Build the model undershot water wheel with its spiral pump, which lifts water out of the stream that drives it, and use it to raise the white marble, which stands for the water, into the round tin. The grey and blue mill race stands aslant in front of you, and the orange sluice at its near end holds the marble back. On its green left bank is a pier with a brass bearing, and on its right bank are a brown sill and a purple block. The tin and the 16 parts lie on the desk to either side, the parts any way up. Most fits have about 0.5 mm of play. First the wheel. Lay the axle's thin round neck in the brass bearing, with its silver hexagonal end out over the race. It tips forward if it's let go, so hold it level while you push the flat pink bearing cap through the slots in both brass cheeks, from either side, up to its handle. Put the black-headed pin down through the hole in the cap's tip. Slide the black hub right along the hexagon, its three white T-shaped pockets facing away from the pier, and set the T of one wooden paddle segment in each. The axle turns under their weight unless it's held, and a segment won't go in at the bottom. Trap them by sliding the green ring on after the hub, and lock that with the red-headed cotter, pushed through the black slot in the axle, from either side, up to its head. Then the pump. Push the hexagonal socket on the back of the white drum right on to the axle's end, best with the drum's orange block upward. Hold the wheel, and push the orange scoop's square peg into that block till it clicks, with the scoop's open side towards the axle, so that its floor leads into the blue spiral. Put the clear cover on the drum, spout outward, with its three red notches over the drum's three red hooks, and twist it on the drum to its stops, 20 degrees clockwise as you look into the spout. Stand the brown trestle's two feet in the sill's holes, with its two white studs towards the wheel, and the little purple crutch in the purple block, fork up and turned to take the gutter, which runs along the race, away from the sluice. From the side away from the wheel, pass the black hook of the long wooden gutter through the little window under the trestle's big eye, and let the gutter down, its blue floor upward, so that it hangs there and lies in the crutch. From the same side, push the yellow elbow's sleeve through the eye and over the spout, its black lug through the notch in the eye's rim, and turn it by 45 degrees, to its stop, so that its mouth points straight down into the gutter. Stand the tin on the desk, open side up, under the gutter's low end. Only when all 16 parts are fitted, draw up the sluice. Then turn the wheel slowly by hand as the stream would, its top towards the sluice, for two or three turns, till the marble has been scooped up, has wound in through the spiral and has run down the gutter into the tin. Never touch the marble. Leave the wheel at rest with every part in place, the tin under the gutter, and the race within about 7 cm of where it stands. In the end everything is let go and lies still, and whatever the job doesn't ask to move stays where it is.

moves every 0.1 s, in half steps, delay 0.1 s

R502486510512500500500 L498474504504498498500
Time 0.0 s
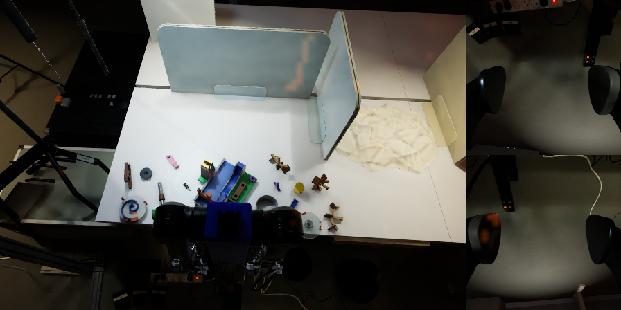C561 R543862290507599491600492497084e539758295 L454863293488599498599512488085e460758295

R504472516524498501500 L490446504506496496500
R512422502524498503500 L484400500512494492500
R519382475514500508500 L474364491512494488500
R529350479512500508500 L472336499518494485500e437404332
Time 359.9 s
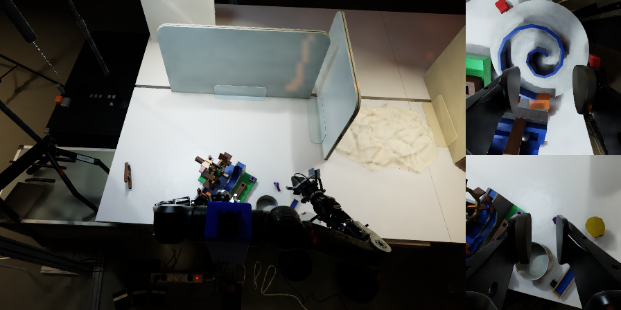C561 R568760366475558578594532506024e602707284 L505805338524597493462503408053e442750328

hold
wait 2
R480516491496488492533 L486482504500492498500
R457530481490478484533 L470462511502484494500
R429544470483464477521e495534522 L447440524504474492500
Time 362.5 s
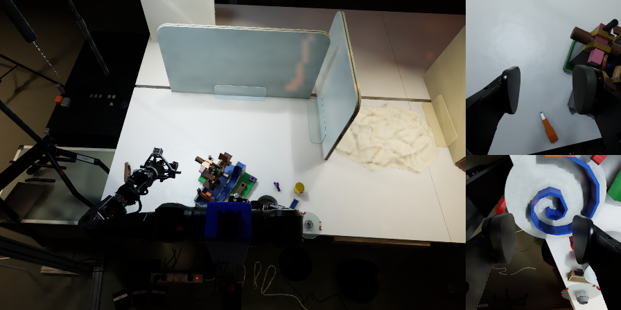C561 R506802336499600500536500593056e558752321 L439762385523571566597486481053e399715306

L496508498498494496500
L502506496
L500506496
L500504498
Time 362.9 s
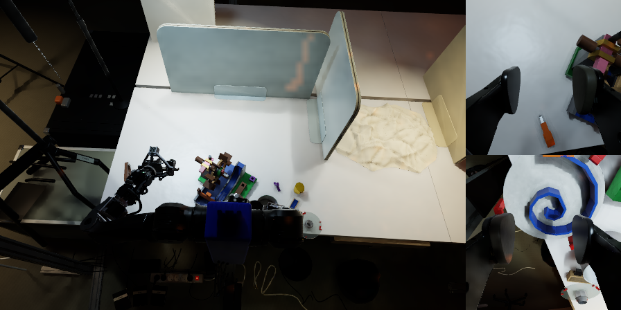C561 R506802336499600501536500593056e558752321 L437762385521571567598483487053e400717305

L500504498
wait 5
R504518504
R508538506498500498500
R510542502
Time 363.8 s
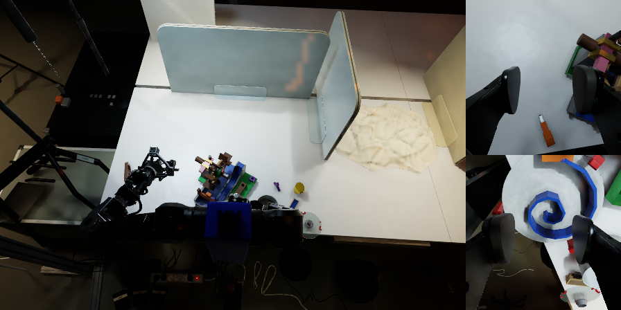C561 R506805337498600501535500594056e558752321 L437762385521571567598483487053e400717305

R504536498
R500528496
R500526492
R502518492498500498472e491510480
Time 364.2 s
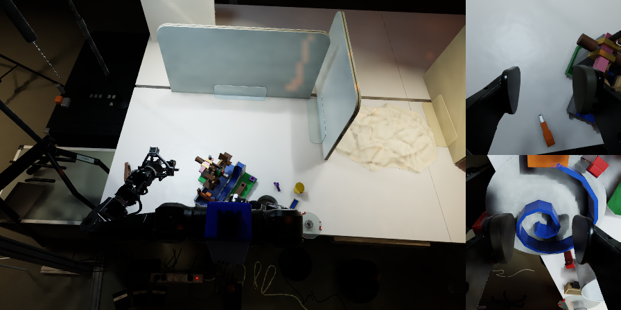C561 R507810339499600501536499593056e557752321 L437762385521571567598483487053e400717305

R502508492498500498472e491510480
R500502494498502500483
R500502494498502500487
R500502494498502500487
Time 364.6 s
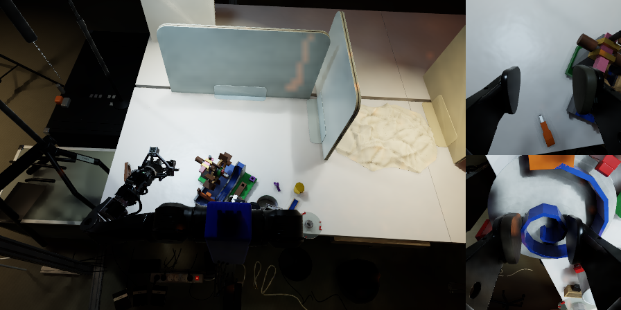C561 R507812338500600501535499594043e556753319 L437762385521571567598483487053e400717305

R500502494498502500487
R502502494
R502502496
R502502496
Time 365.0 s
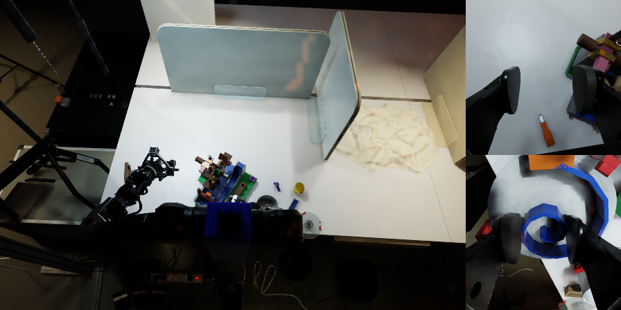C561 R507812338500600501535499594043e556753319 L437762385521571567598483487053e400717305

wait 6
R502478500
R502456500
R503436528508498514490
R508428560517500525490
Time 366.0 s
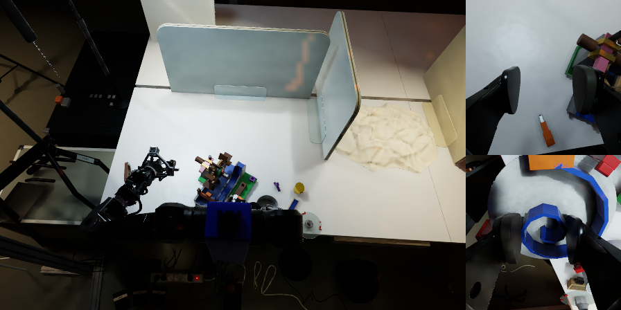C561 R506806336497600498535503594043e559752319 L437762385521571567598483487053e400717305

R521426591523500535490
R525424611529500543490
R527436605535498545490e586448511
R527448591539498543490e578452496
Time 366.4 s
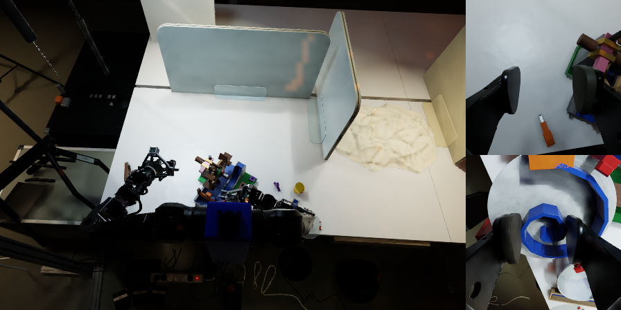C561 R508796349472595510534500594043e569747320 L437762385521571567598483487053e400717305

R520464569539496541490
R516474558541496541490
R509490538539496539490
R511502526537498535490
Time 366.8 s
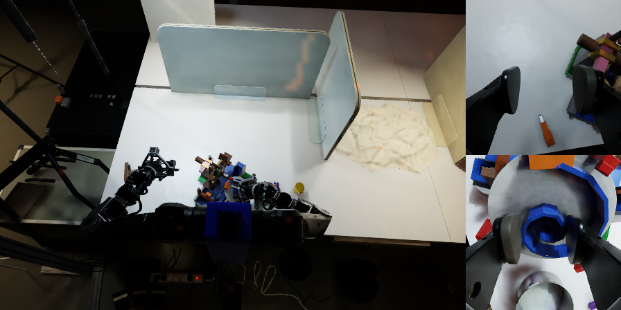C561 R509788363443575534533483593043e580741316 L437762385521571567598483487053e400717305

R507506522537498537490
R505508520539498537490
R505510520541498535490
R501508520541498535490
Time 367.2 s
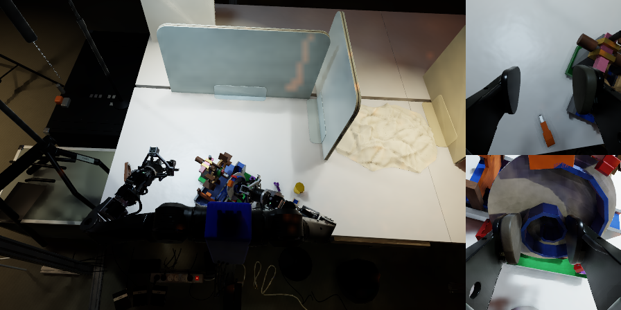C561 R510789368424541550538465586043e580743310 L437762385521571567598483487053e400717305

R493506522541496537490
R491506524541496539490
R493504522533498531490
R493502522527500523490
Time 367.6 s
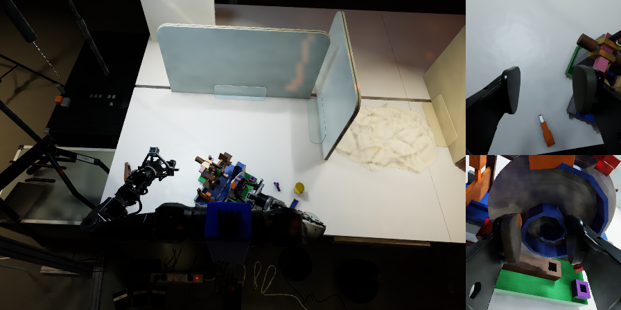C561 R509791369417511554545456578043e574747309 L437762385521571567598483487053e400717305

R493490524518500513490
R493490522510500506490
R494484516506500504490
R496484514
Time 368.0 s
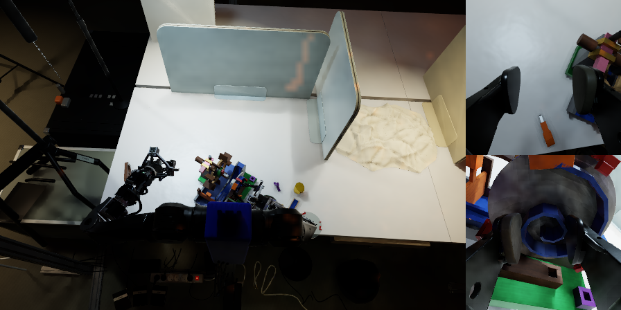C561 R509793370416500554548454575043e568750312 L437762385521571567598483487053e400717305

R496486514
R496488512
R498488510
R498492506
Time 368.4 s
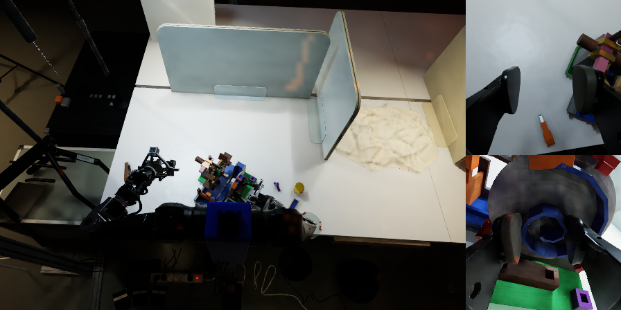C561 R509792371416500555549453574043e567750312 L437762385521571567598483487053e400717305

R498494502
R498496502
hold
hold
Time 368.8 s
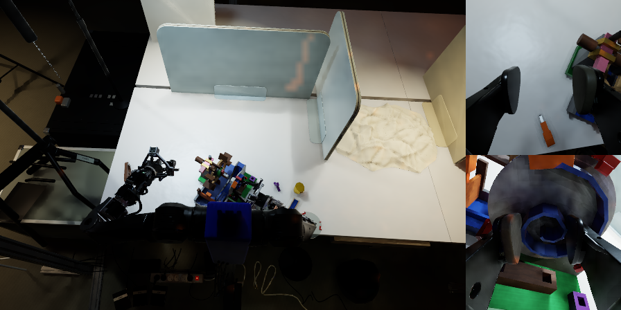C561 R509791372416499555549453573043e567750313 L437762385521571567598483487053e400717305

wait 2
R496498502
R490494506496500502490
R488492508494500504490
R486490506494500506490
R492494504
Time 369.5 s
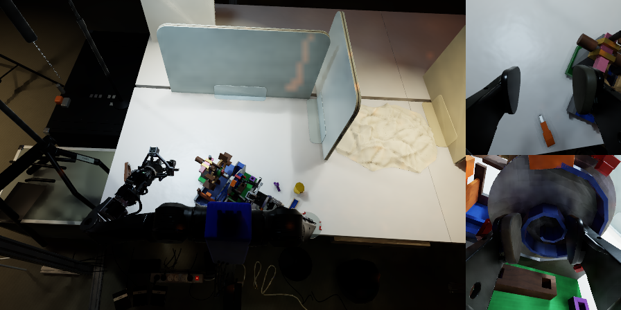C561 R507790373416499555550455574043e567750313 L437762385521571567598483487053e400717305

R496498502
hold
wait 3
R496504502
R492504502
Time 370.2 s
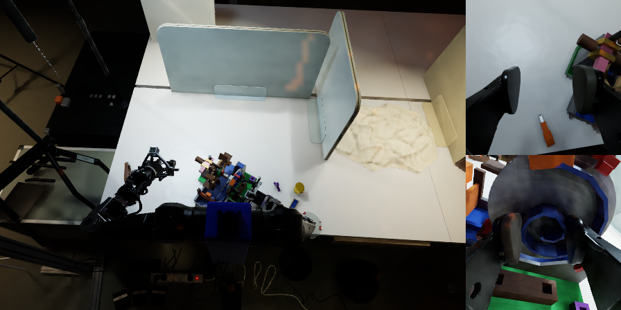C561 R506789373416498555550456575043e566750313 L437762385521571567598483487053e400717305

R488502504
R488504504
R488504504
R488502504
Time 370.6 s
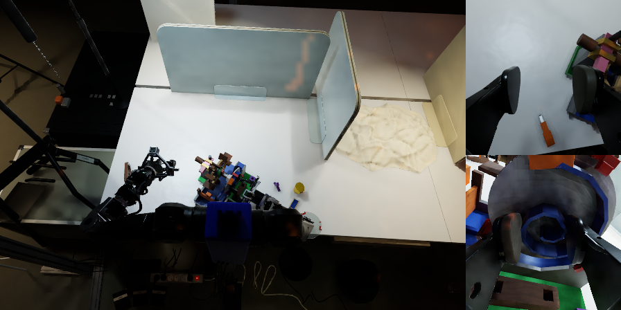C561 R504789374417498555551457575043e565751314 L437762385521571567598483487053e400717305

R492502502
R494500500
R496500498
R498502496
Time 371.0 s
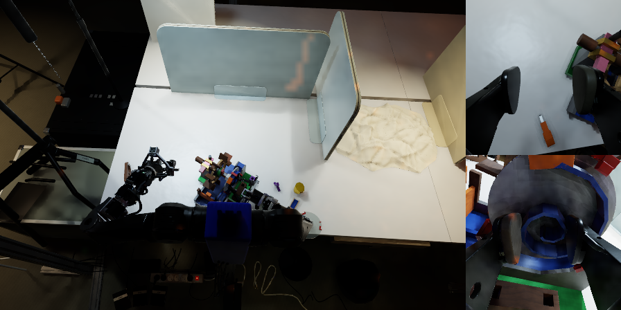C561 R503789375417498555551457575043e564751315 L437762385521571567598483487053e400717305

R498502496
hold
R494500502
R488502506496498500490
R482500511
R480500511
R482496507502500502490
R484492504
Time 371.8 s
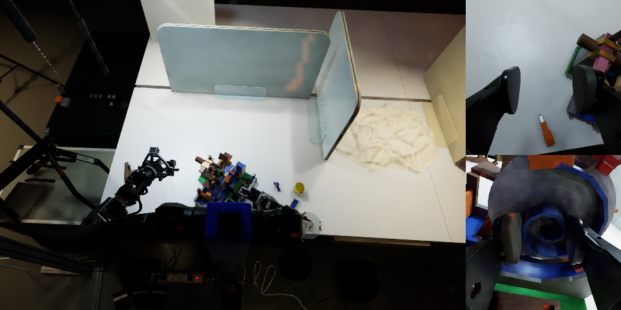C561 R500789377416498555550458575043e563751316 L437762385521571567598483487053e400717305

R490494500
R492494500
R492494500
R492494500
R492496500
R492496500
R492496500
R492496500
R492496500
R492496500
R492496500
R492496500
R492496500
R496494500490498508490 L504516484500496502484
R498494500479498517490 L505534468502492504484
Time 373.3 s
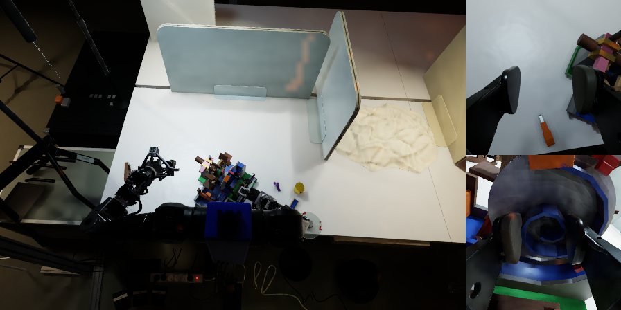C561 R500789377417498555551460576043e562752316 L436763385520570568598484489047e400718303

R498492500473500521490 L514560440502488506490
R498494500471500519490 L518580421502484508500
R498494500471500521490 L525594407498484506500e532552433
R498494500471500521490 L525596403498484504500e544558425
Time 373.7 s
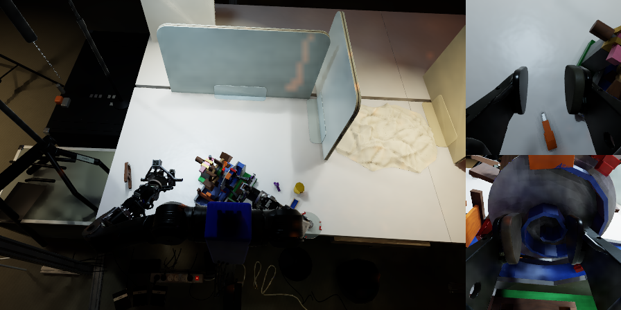C561 R500789377417499555555483582043e562752316 L438775374507567574600492498037e403723296

R498494502471500521490 L525594405500480502500
R498494502471500521490 L521592405500480502500
R500496502471500521490 L523594405498480504500
R498496502471500521490 L519592407498480506500e581548417
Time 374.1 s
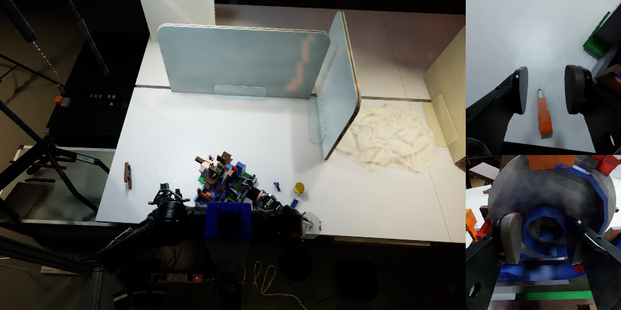C561 R500788377417499555555505583043e562752316 L441788361497564577599494509037e411732284

R500496502469500521490 L521592409500480504500e593546417
R500496502469502521490 L519590409500478502500
R498496502471502521490 L518574423498482504500
R500498502471502521490 L514558440500486504500
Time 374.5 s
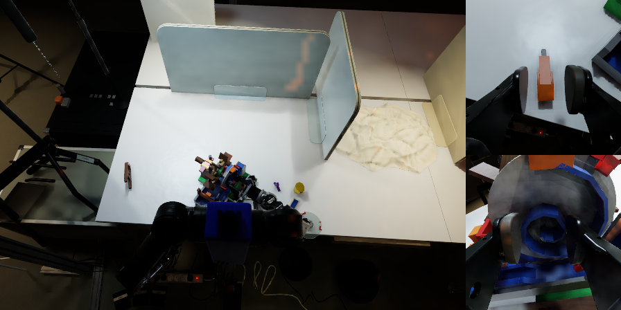C561 R501787378417499555552534579043e563752315 L443806344482562577597499523037e427740270

R500498504471502521490e506494512 L511530468500492502500e549512472
R500498504471502521490e508492514 L506514484e533506479
R502500506472498515490
R502500506474498515490
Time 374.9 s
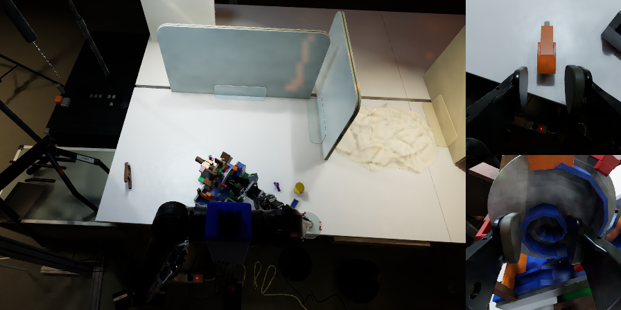C561 R501787378417499556546557568043e563751316 L444810340479561576597500526037e434742266

R500500504486500508490
hold
Re504496508
Re504496508
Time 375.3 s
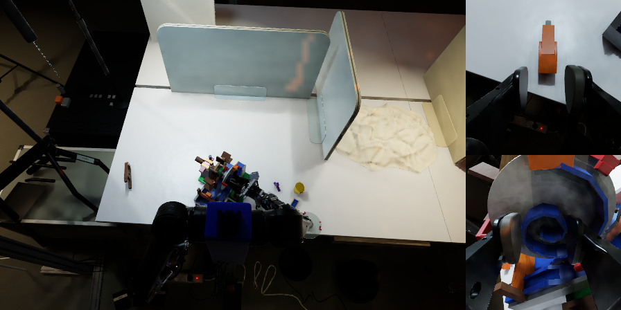C561 R501787378417499556543563565043e564751317 L444810340479562576597501526037e435742266

hold
R500500504
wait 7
L496512516498502498500
R500500504 L495524532
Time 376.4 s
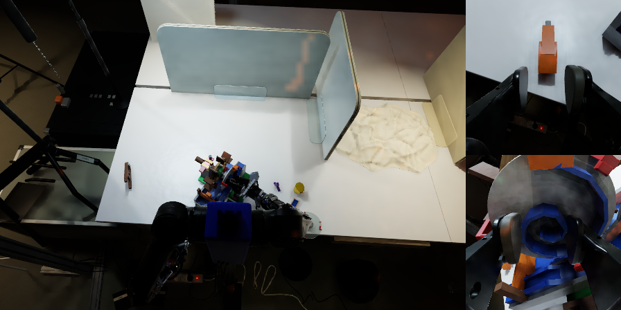C561 R501787378417499556543563565043e564750317 L445810340480562576597500526037e435742267

R500500504 L491524540498502500500
L491518538
L493516532e515518520
L495516526e516518515
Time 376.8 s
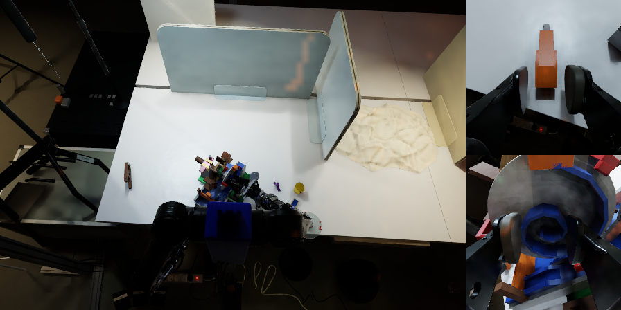C561 R501787378417499556543563565043e564750317 L444815346482564575597500524037e435745271

L496510516500498500472
L498504510500500500472
L498500506502500502484
L498500504502500502488
